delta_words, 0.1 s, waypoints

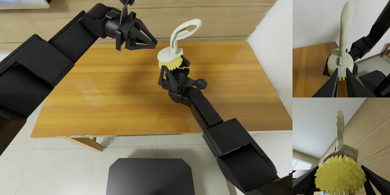R 75 297 302, -36 -92 14, 52 -7 85, 73. L 17 250 321, 91 21 -35, -36 0 -93, 13. Base. Camera 578, 0 87 49, 100 0 0

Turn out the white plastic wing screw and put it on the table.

R right 1 down 1 tipaway 0 close 41 L right 2 tipaway 0 close 1 B500500500
